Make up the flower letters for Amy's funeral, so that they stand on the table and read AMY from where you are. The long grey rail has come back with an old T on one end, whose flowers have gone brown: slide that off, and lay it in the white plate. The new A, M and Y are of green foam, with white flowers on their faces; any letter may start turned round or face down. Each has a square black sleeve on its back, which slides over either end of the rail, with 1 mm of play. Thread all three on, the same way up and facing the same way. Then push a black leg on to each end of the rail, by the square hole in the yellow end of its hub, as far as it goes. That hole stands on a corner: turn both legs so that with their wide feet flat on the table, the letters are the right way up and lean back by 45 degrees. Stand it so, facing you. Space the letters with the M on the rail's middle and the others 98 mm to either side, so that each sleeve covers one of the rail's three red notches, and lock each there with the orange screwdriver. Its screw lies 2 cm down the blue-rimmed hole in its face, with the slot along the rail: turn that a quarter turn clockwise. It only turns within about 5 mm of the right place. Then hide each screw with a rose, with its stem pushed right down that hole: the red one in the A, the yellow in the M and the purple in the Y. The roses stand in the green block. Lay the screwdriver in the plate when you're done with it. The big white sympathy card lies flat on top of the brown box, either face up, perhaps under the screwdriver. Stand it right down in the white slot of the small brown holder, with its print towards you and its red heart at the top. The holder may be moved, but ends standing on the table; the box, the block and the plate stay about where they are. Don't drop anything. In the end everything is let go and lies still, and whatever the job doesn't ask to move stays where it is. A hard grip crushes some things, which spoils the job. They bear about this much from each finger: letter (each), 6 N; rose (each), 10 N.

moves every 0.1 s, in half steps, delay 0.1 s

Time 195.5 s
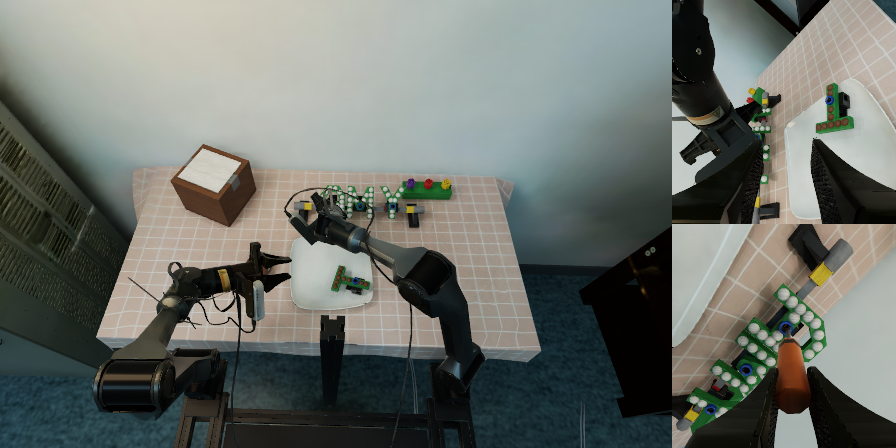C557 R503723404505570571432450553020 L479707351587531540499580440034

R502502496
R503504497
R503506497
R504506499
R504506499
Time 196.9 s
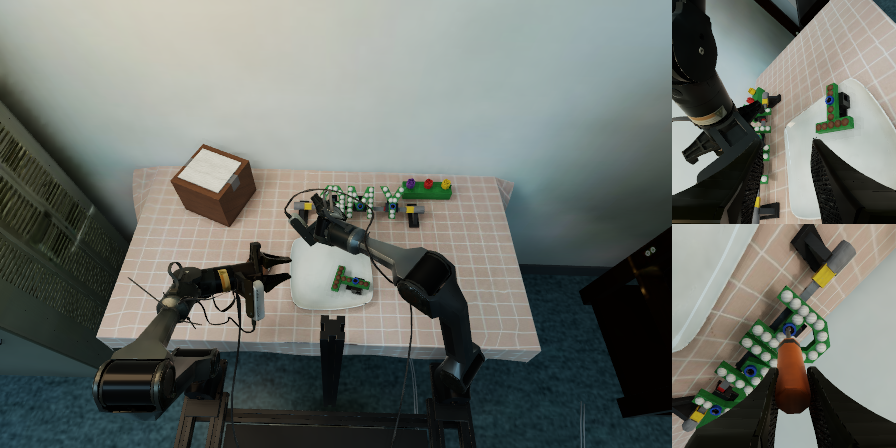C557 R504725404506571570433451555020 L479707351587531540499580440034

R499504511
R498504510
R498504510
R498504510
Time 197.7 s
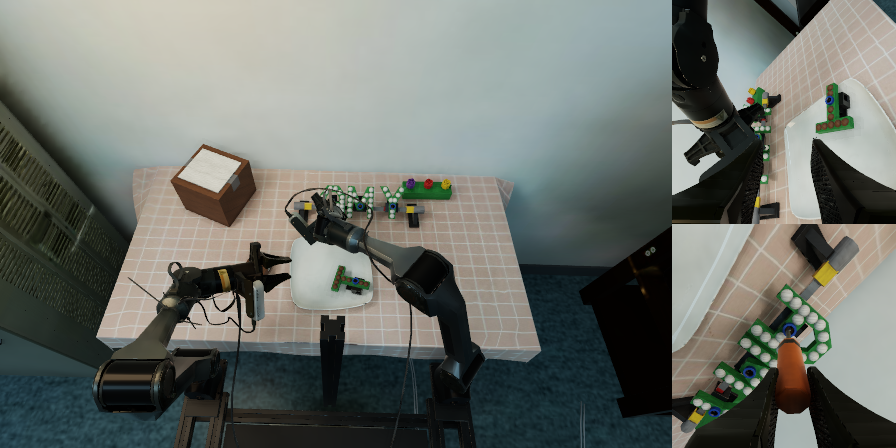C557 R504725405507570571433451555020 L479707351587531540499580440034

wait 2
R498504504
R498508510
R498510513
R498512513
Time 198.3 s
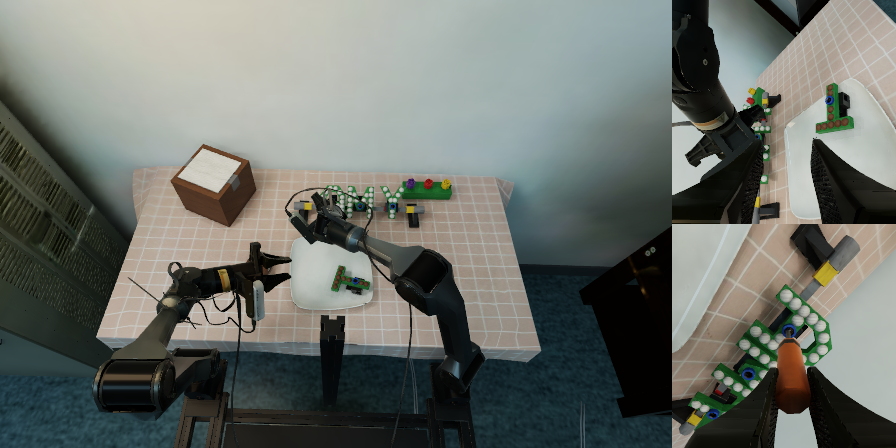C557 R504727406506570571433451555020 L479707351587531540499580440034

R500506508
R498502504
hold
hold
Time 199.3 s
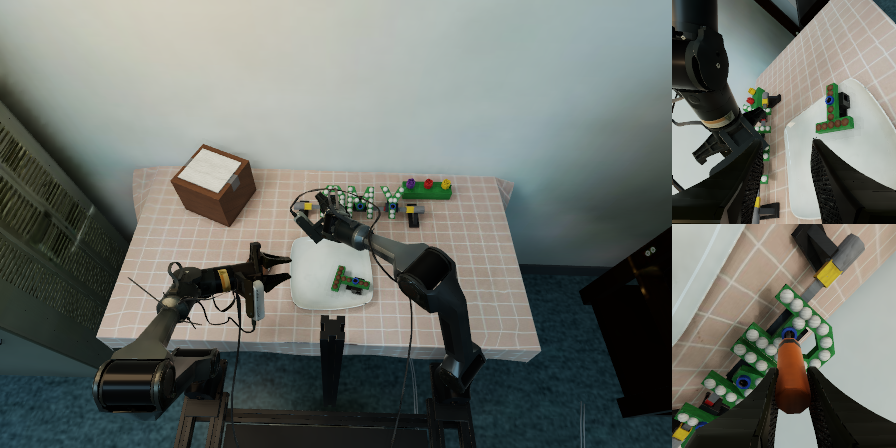C557 R505729409500570572431448550020 L479707351587531540499580440034

R486494497
R480494496
R475494496
R480496496
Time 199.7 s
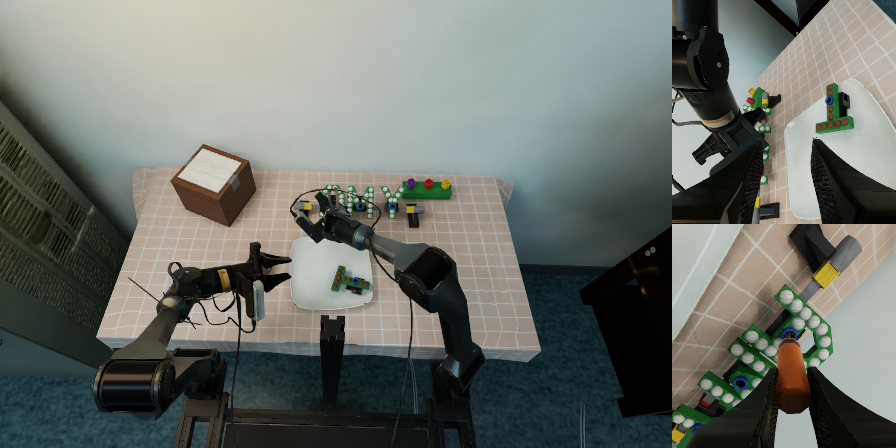C557 R504729410499569572431448550020 L479707351587531540499580440034

R483496494
R488496492
R488496492
R488496492
R488496492
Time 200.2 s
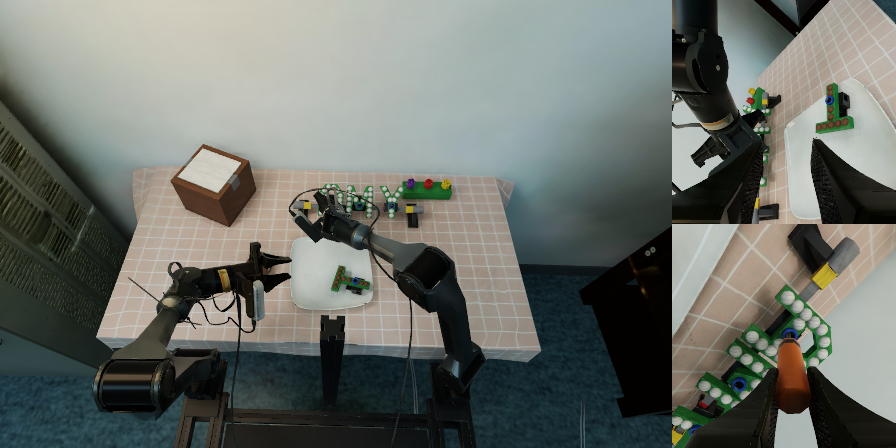C557 R503729410499569572431448549020 L479707351587531540499580440034

R492496494
R496498496
R496498496
R497498497
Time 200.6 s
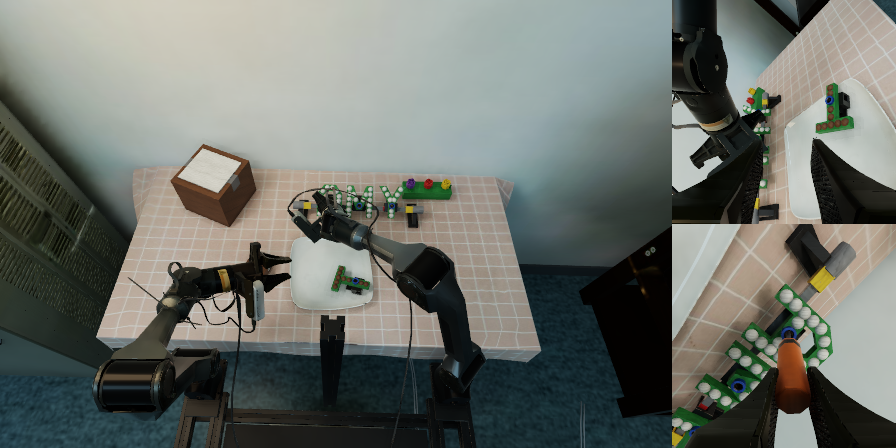C557 R502728409498569572431447549020 L479707351587531540499580440034

hold
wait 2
R499500501
R494500503
R494500500
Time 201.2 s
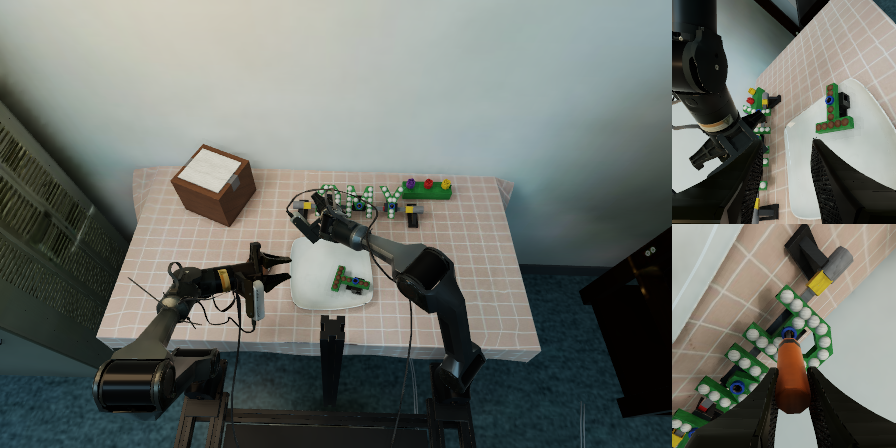C557 R501728409498569572431447549020 L479707351587531540499580440034

R497502500
R500504500
R501506501
R503506500
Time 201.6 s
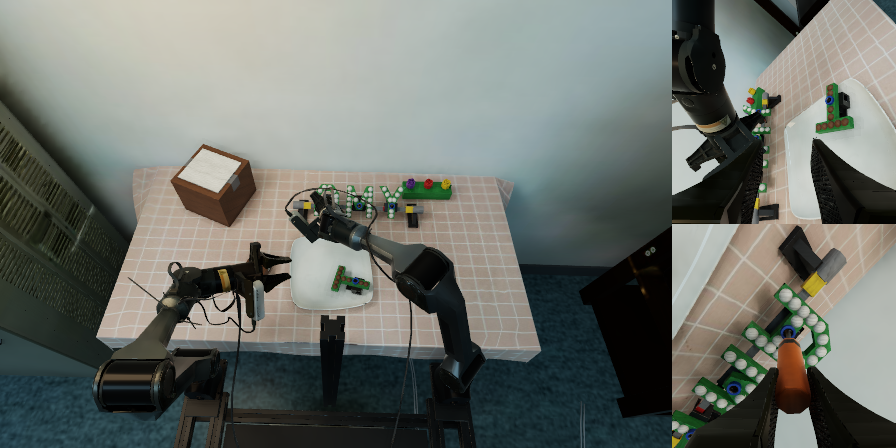C557 R500728409497569572431446549020 L479707351587531540499580440034

R503506500
R503506500
R503506500
R503504500
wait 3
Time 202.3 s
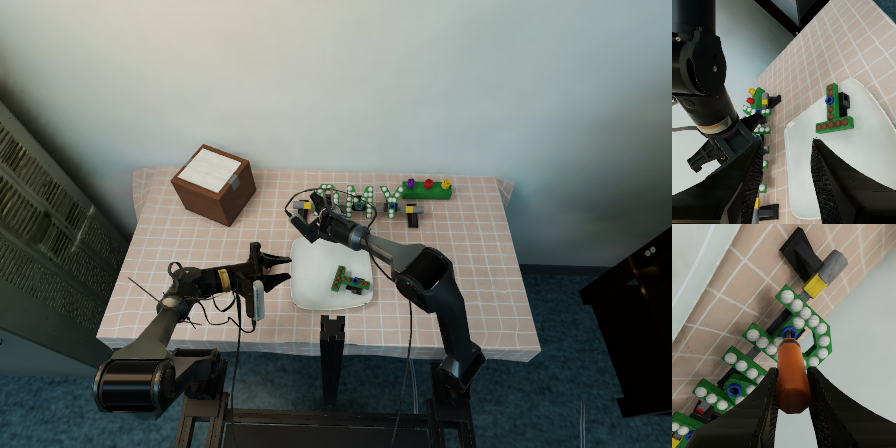C557 R500728409497569572431446549020 L479707351587531540499580440034

R499500501499506496490
R496498501495510491490
R497502503495510491490
R500508503495506494490
R504510504497506500490
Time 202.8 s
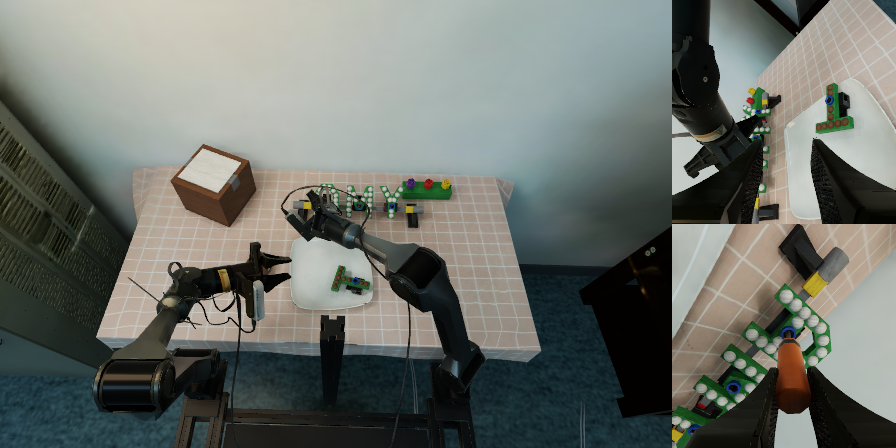C557 R499728410503571571431450553020 L479707351587531540499580440034

R503510506498508504490
R504508504499526523490
R507506502498542540490
R508506500500564565490
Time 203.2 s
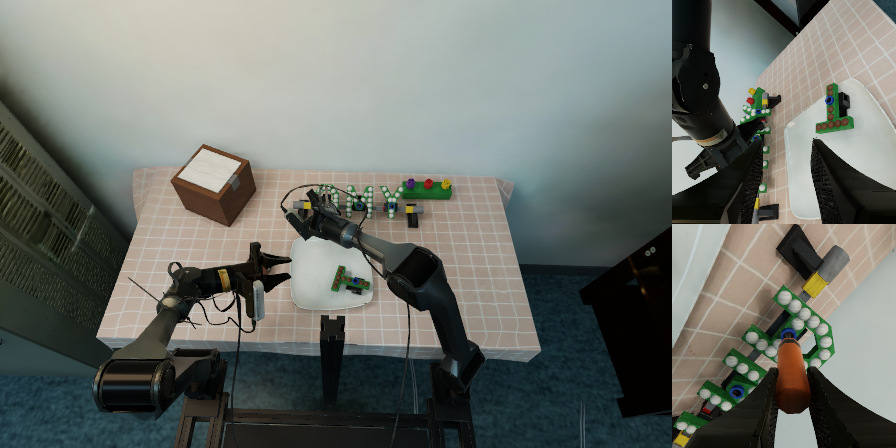C557 R499729410504571570441444559020 L479707351587531540499580440034

R510508499501580581490
R509508498500590592490
R509510495500594595490
R507510496501594596490
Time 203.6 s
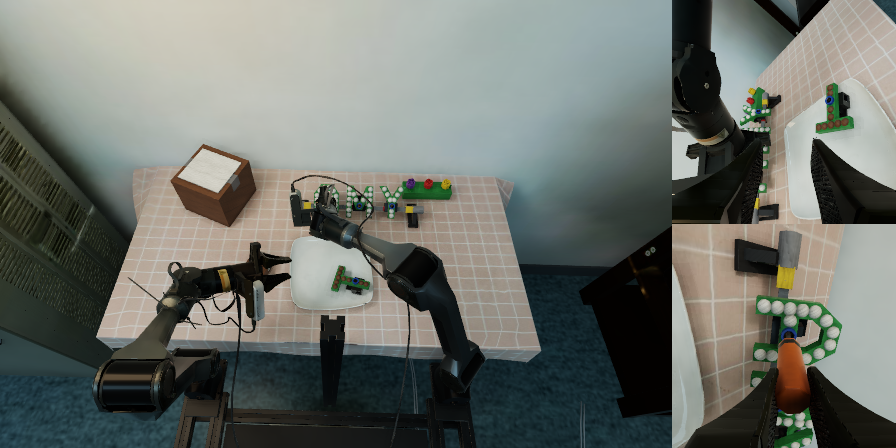C557 R500730409504572570505430572020 L479707351587531540499580440034

R507510496501594596490
R507510496503594595490
R504508496501592593490
R506506497501568569490
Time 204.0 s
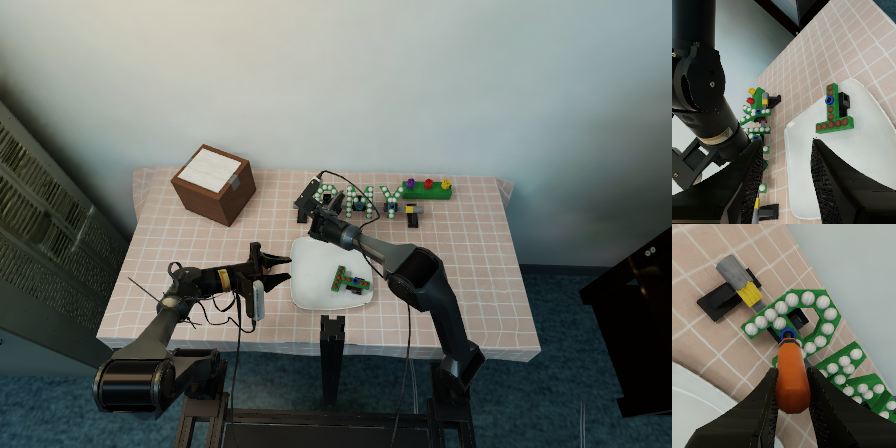C557 R500732407503572569572451548020 L479707351587531540499580440034

R506506497499544544490
R507500493499512511490
R509494489499492490490
R510482478501490489490
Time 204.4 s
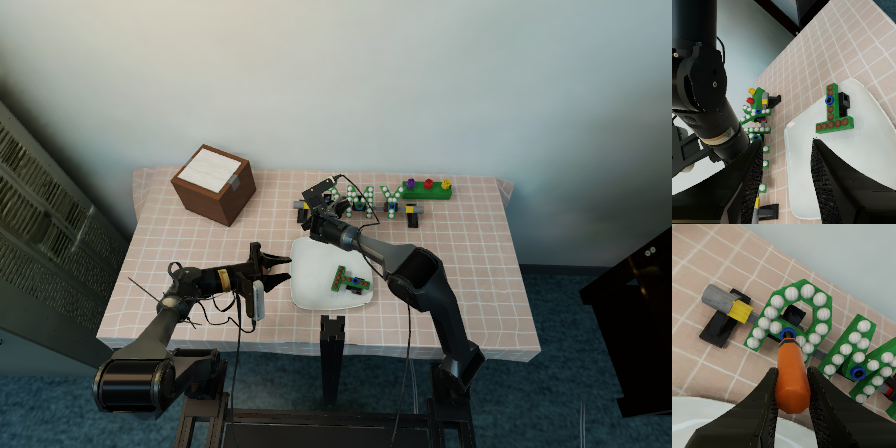C557 R499732406503572569584461538020 L479707351587531540499580440034

R509470468499494493490
R506456456
R504444451
R504448466
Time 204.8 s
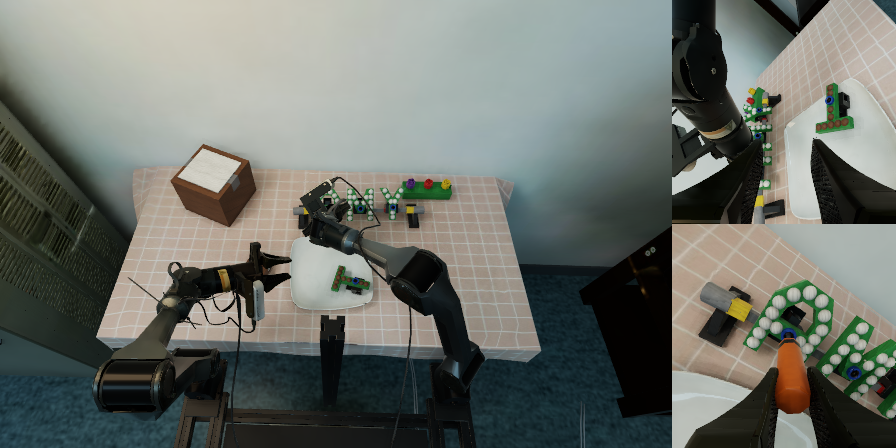C557 R500730400504573568581458541020 L479707351587531540499580440034

R505458485504502504490
R504470496505502506490
R504474502504502504490
R504474502504502504490
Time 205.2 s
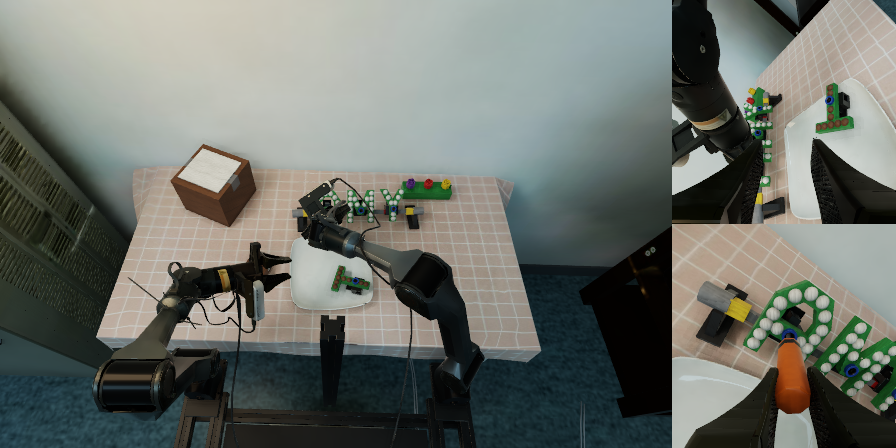C557 R500728398504574568581458541020 L479707351587531540499580440034

R504474502505502506490
R503476503504502504490
R503484503
R501490504
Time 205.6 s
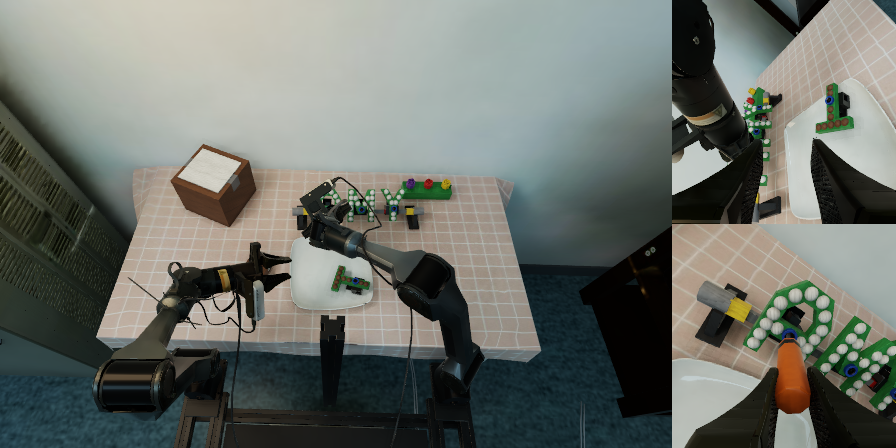C557 R500725398503573568582459540020 L479707351587531540499580440034

R500494503
R500496503
R499496501
R499496501
R499496501
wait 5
R499510511
R500520521
R500530530
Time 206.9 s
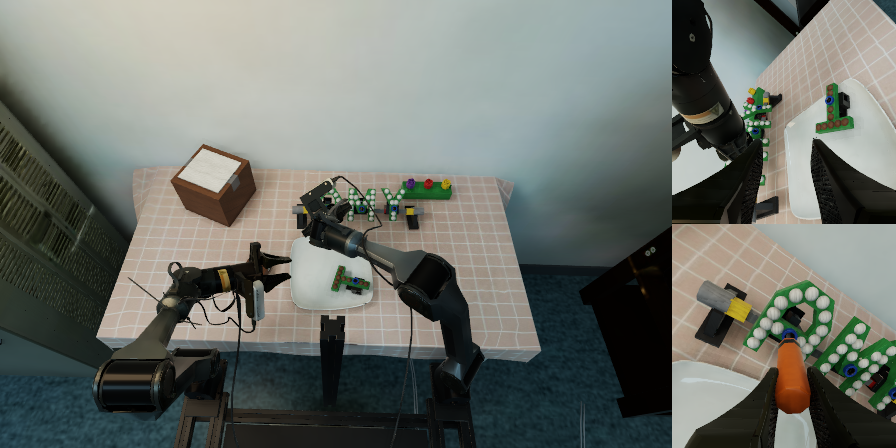C557 R500724399503572569583459539020 L479707351587531540499580440034

R500542535
R500544533499496496490
R500540527499492490490
R503540521498488486490
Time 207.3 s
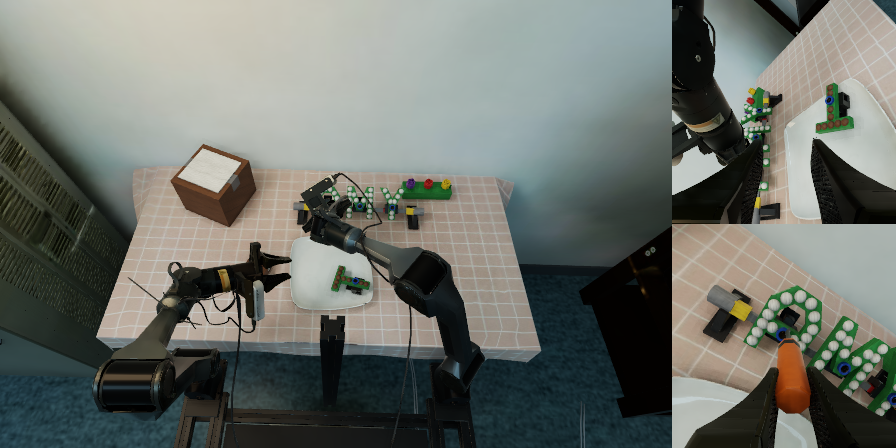C557 R500725405502570571583458538020 L479707351587531540499580440034

R502548514494484481490
R501546501492484480490
R500538494494486481490
R498530486494490487490
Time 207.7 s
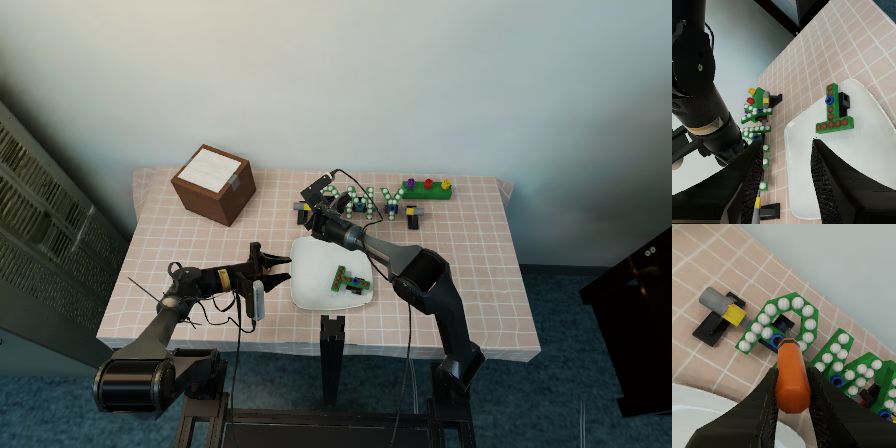C557 R501726406503570572577453543020 L479707351587531540499580440034

R499526482493492490490
R501522477492494491490
R503518473492496491490
R503524476492498491490
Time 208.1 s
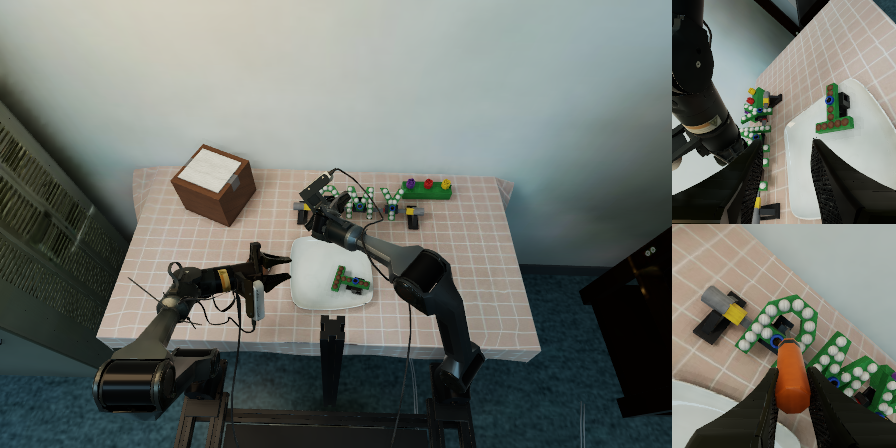C557 R500724406501569572576452544020 L479707351587531540499580440034

R504530480490498492490
R506536483490498492490
R506538486490500492490
R506538486489500494490
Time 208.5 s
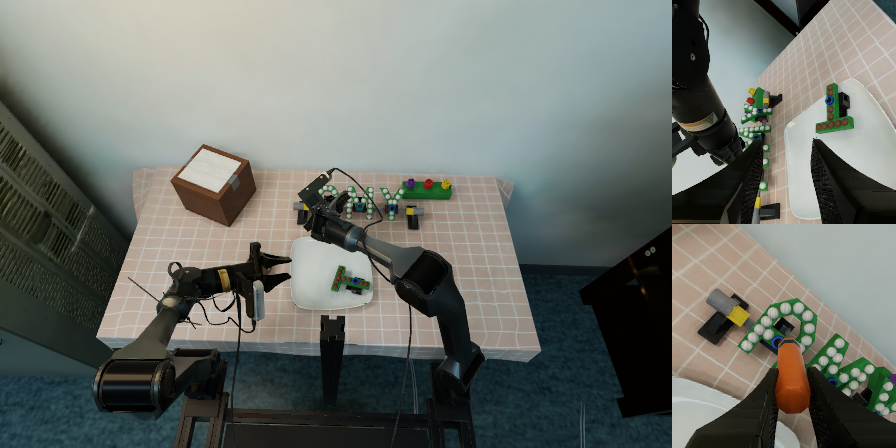C557 R500723405501569572575452545020 L479707351587531540499580440034

R506538486490500492490
R505534487492500494490
R503526492493500495490
R500518494
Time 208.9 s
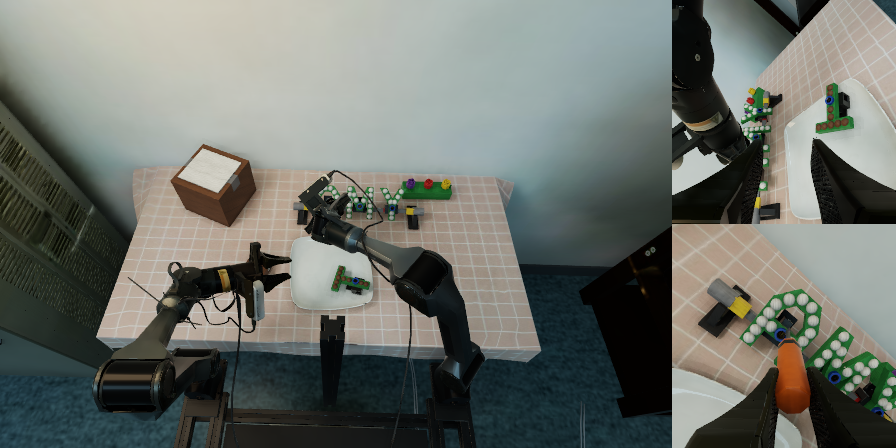C557 R500726403503571570575452546020 L479707351587531540499580440034

R500512497
R500508500
R501506501
R501506501
R501506501
R501506501
R500504500
R500504500
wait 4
R499490487
R498476477
R512470481499488487490
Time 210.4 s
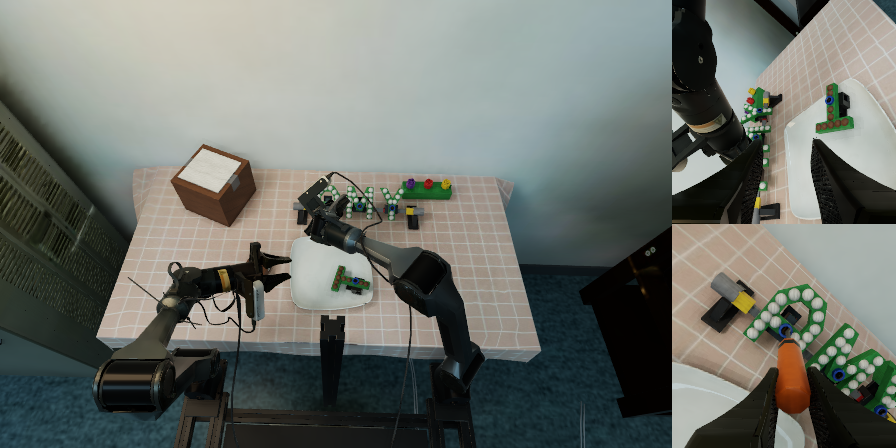C557 R500728401504573568573451548020 L479707351587531540499580440034

R522462488498474474490
R537448499499456457490
R548436505498444448490
R558432507497434440490
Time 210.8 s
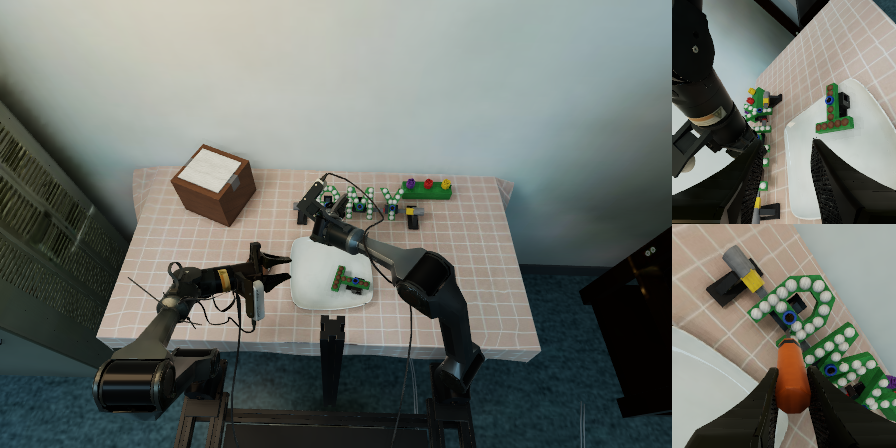C557 R504725400505575566550441563020 L479707351587531540499580440034

R561434504496430436490
R561448501496424433490
R561460501496420430490
R562474500498414429490
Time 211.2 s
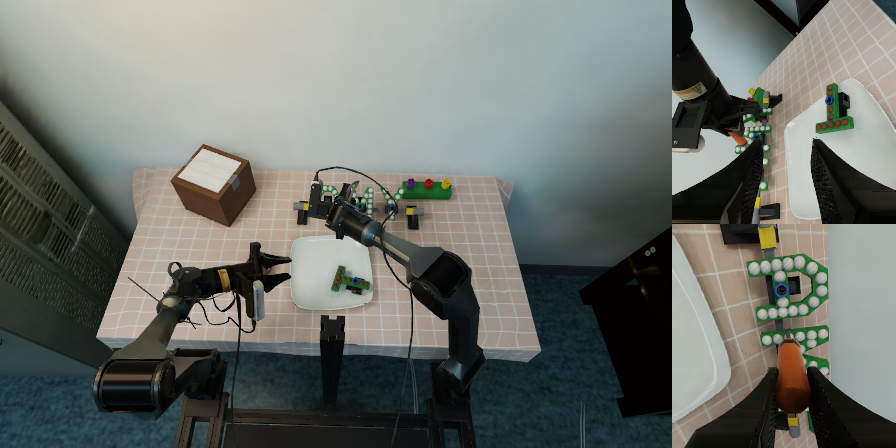C557 R515720401507578563495437578020 L479707351587531540499580440034

R559482500498412429490
R547484501501420442490
R538484503502432452490
R519486512505456473490
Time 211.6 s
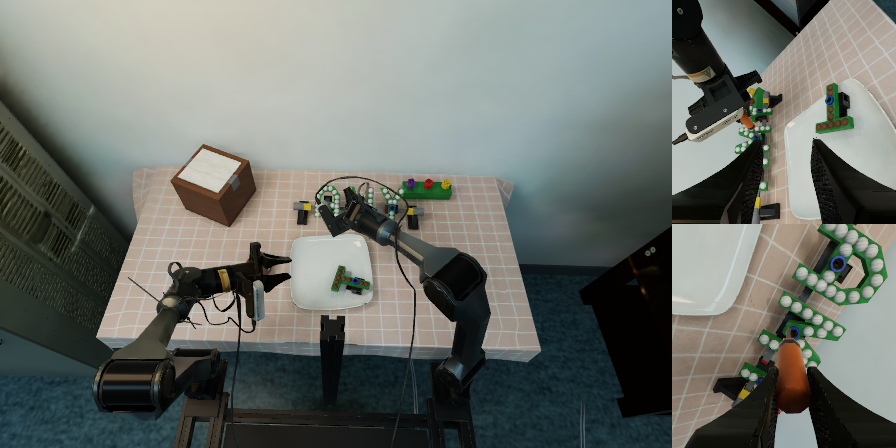C557 R524722401509579561440456567020 L479707351587531540499580440034

R508490520506474489490
R499484520508488500490
R497482514508494503490
R495482507507496505490
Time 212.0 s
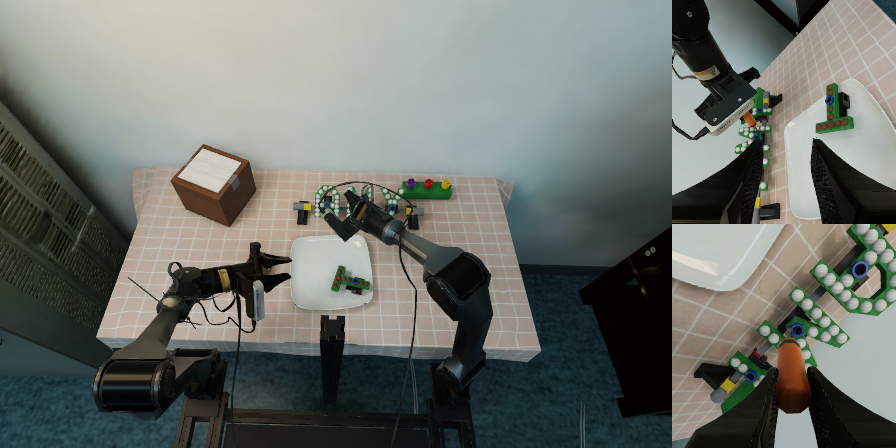C557 R525723403507579561432459561020 L479707351587531540499580440034

R497480506507496505490
R495478507507496505490
R495478507507498505490
R497478506506498503490
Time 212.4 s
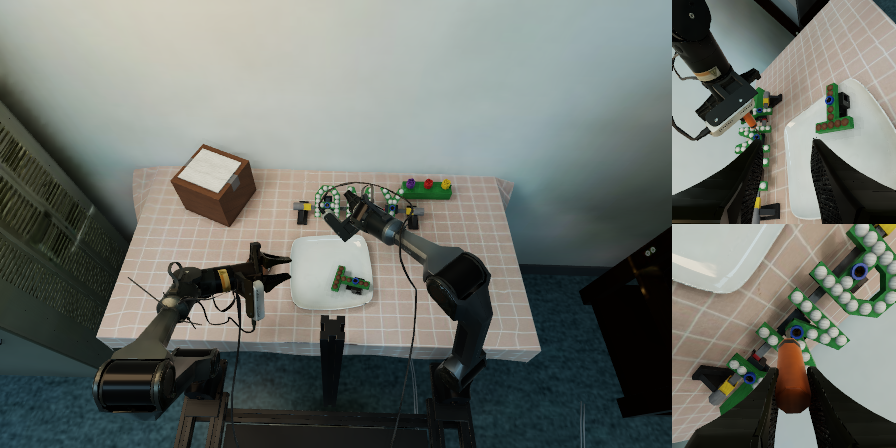C557 R525724403506579561431459560020 L479707351587531540499580440034

R498480504506498503490
R500482503
R500488503
R501496501
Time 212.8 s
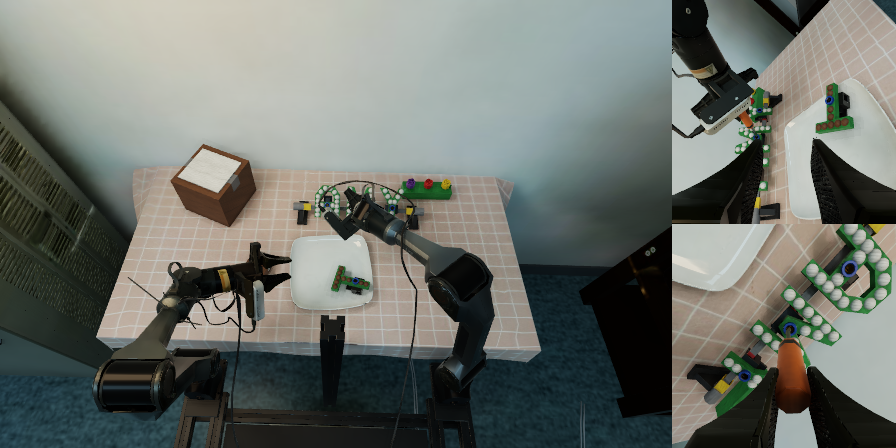C557 R525721403505577563432456559020 L479707351587531540499580440034

hold
hold
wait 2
R500504503504500499490
R500508508510500499490
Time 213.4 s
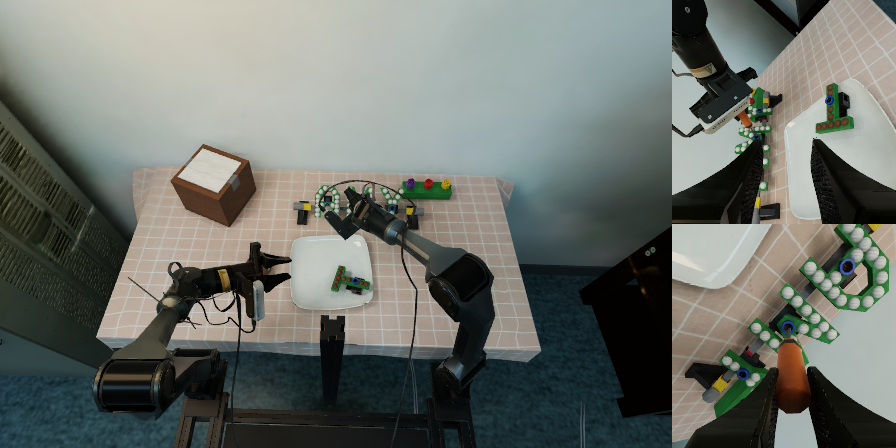C557 R525721404505576564431456558020 L479707351587531540499580440034

R498506507508500500490
R498504504
R497502500
R496502498
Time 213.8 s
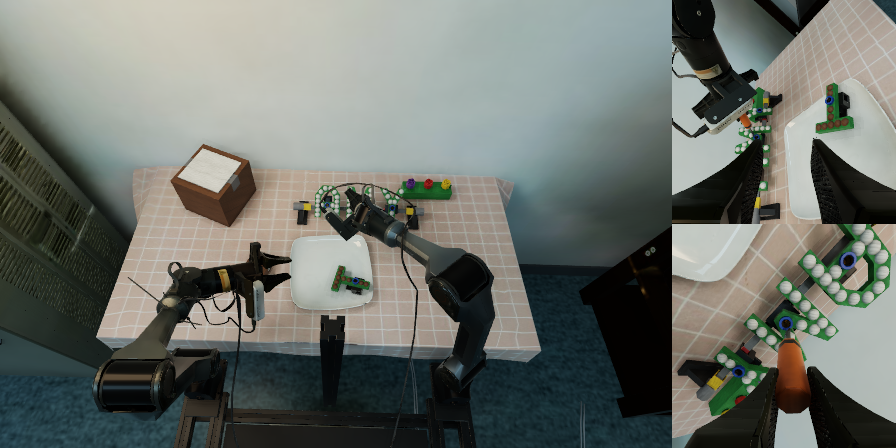C557 R525722405505574567431455556020 L479707351587531540499580440034

R496502498
R496502498
hold
R497508497
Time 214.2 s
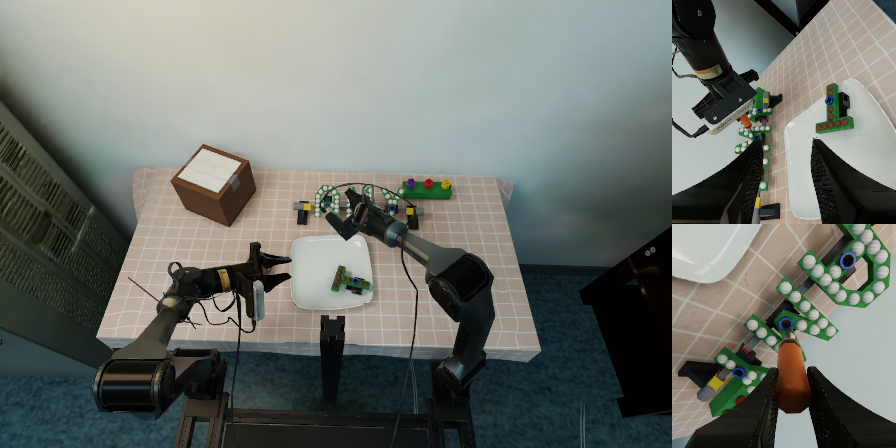C557 R525722405505574567431454556020 L479707351587531540499580440034

R495514494499498501490
R495512494
R494508497
R496504498
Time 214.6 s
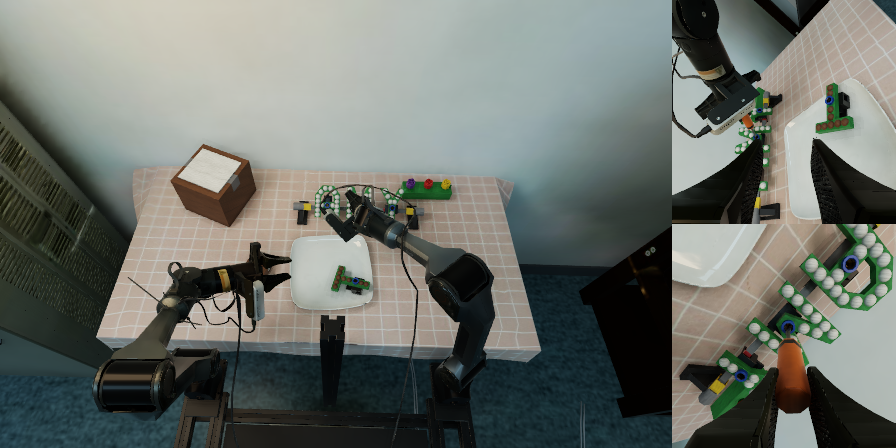C557 R525723405504574567431454556020 L479707351587531540499580440034

R497502497
R497504497
R499504499
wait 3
R500508506
R502516511
R502522517
R502528520
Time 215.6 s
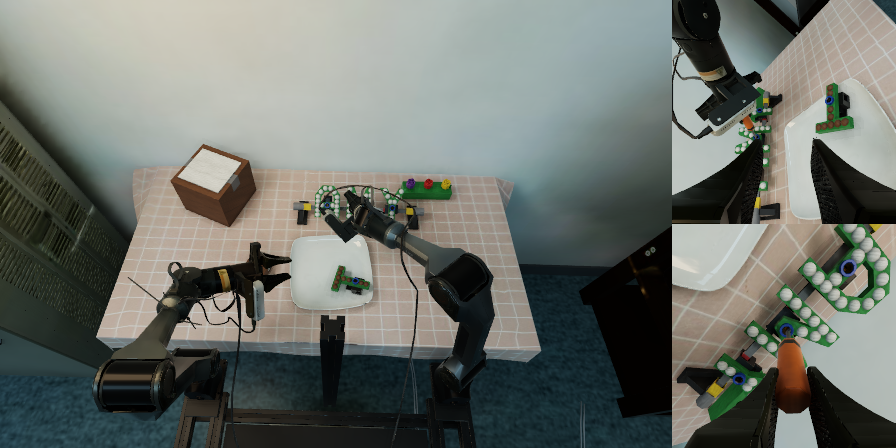C557 R524724405503574567431453555020 L479707351587531540499580440034

R505526517
R505524514
R505526509
R505526506
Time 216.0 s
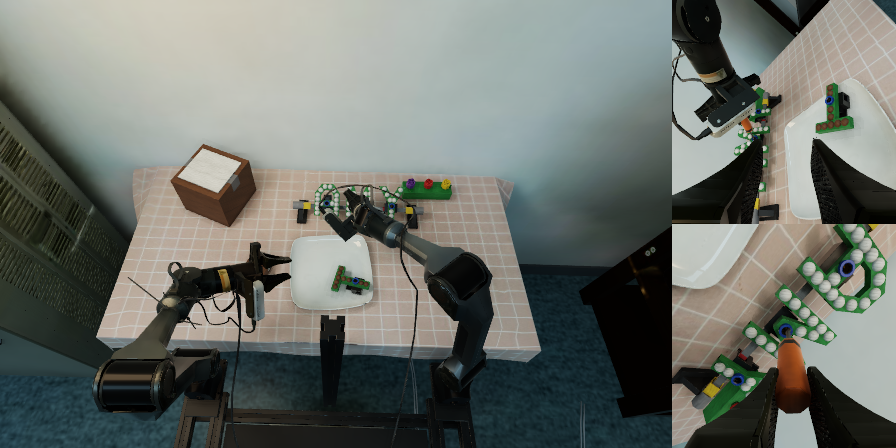C557 R524723406502573568431452554020 L479707351587531540499580440034

R505526506
R505526506
R505524506
R506522503
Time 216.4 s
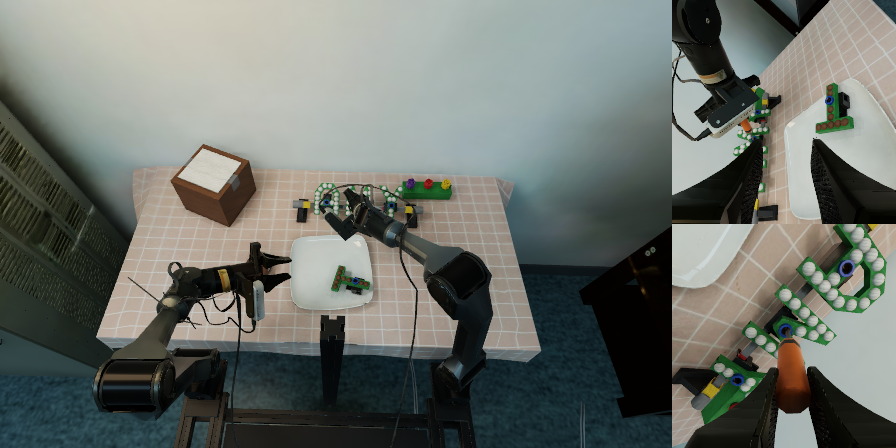C557 R524723407502573569431451554020 L479707351587531540499580440034

R506522500
R506520497
R507520496
R507520496
R506520497
R507522496
R507520496
R506520497
R506520497
R506512492
R506504483
R505496479494502497490
R505490473494502497490
R504480472
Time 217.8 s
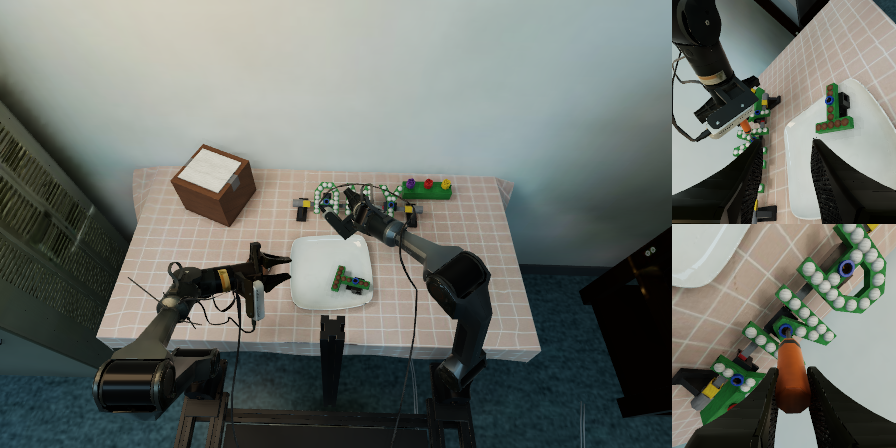C557 R524724407502573568431452554020 L479707351587531540499580440034

R501472472497504500490
R504472480
R503474489
R504482496
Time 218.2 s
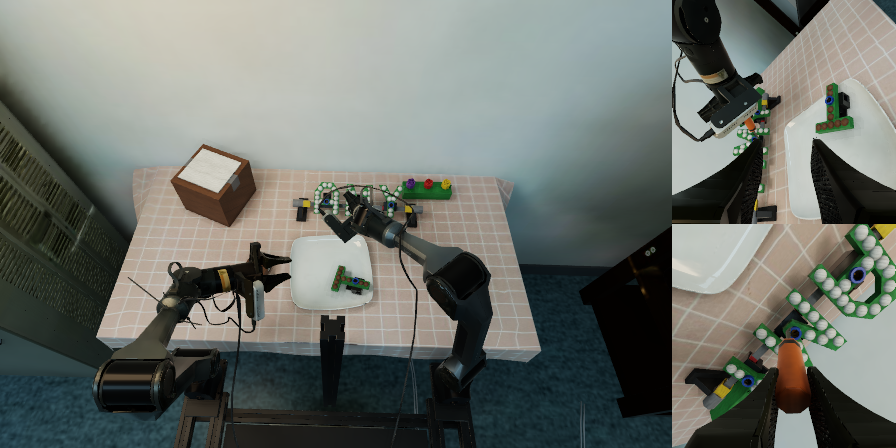C557 R524725405504575566431455556020 L479707351587531540499580440034

R506486497
R504484499
R500480500
R500476500
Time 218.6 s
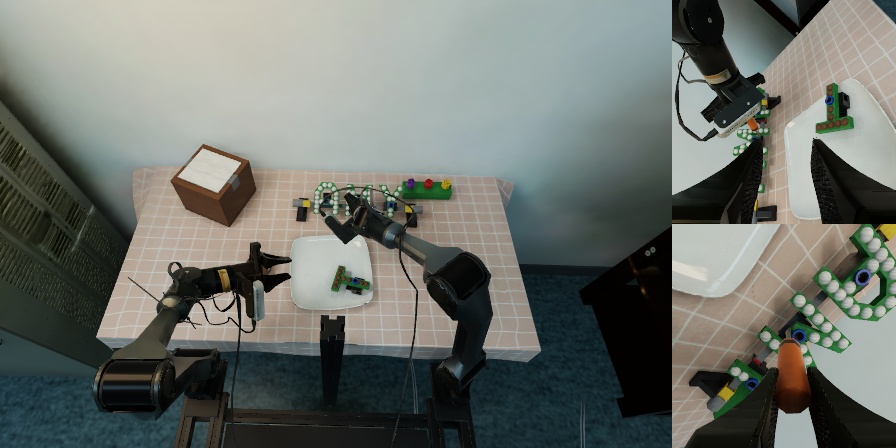C557 R525726404504576565431455557020 L479707351587531540499580440034

R500476500
R500476500
R500476500
R500478500
R500480500
R499486499
R501492499
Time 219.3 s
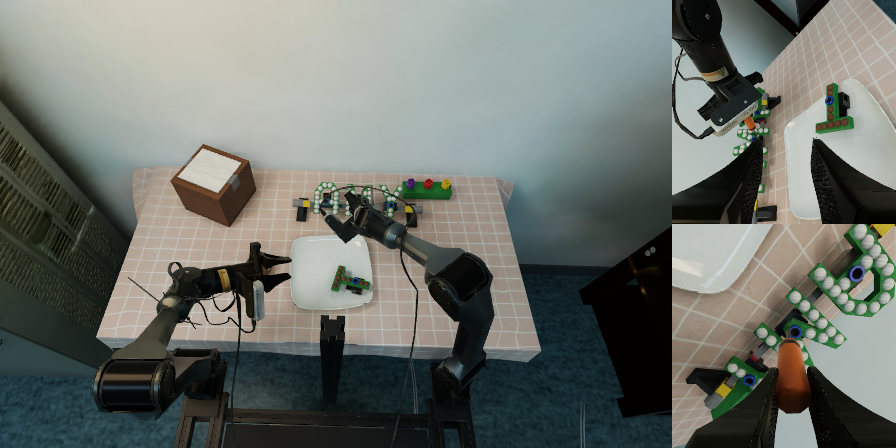C557 R525724404503575567432453556020 L479707351587531540499580440034

R501496499
hold
hold
hold
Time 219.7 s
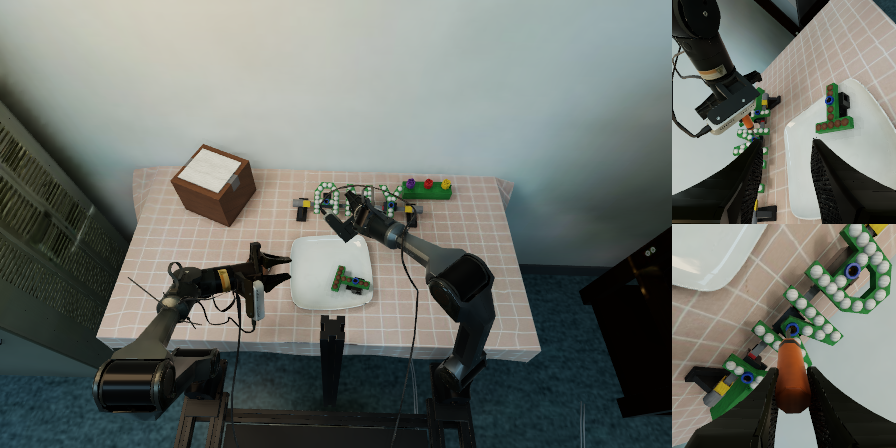C557 R525723405504574567432453556020 L479707351587531540499580440034

R501502504500500497490
R500502508503500497490
R499504511
R497506514506498497490
R495508510
R494508508
